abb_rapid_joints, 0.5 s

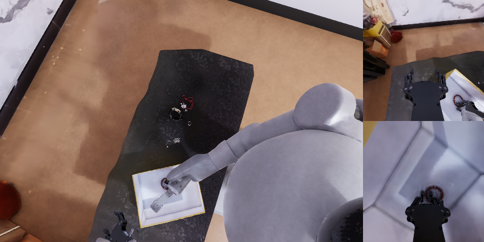R joints 14 -11 -55 -55 -14 50 20, 283 152 25, 13 32 -94, 92 -39 0, 19. L joints 15 27 -4 -105 -21 36 -9, 458 324 228, 80 -11 -59, -15 -99 -2, 69. Camera 287 -37 1021, 6 -17 -98, -94 -35 0
T_ROB_R: MoveAbsJ [13.9,-10.9,-54.8,-54.8,-14.5,49.8,20.3], vmax, fine, tool0;
T_ROB_R: g_MoveTo 19.0;
T_ROB_L: MoveAbsJ [15.5,27.5,-4.3,-104.9,-20.8,36.2,-9.2], vmax, fine, tool0;
T_ROB_L: g_MoveTo 69.4;

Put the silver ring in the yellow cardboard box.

T_ROB_R: MoveAbsJ [14.1,-10.8,-54.9,-55.1,-14.4,50.1,20.3], vmax, fine, tool0;
T_ROB_R: g_MoveTo 20.4;
